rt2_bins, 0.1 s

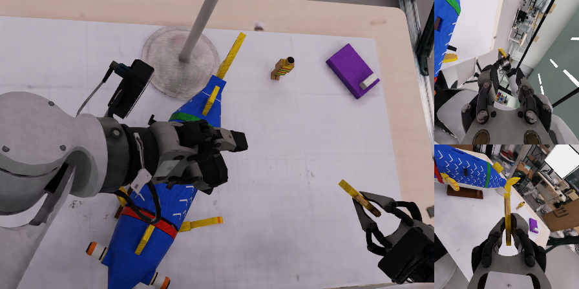R 249 -215 188, 76 58 -28, 63 -60 48, 11. L 295 17 294, 12 -92 -36, 33 -31 89, 33. Camera 147 199 852, 26 -28 -92, -8 -96 27

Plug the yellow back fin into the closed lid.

0 130 133 131 128 122 133 255 128 128 128 128 128 128 188
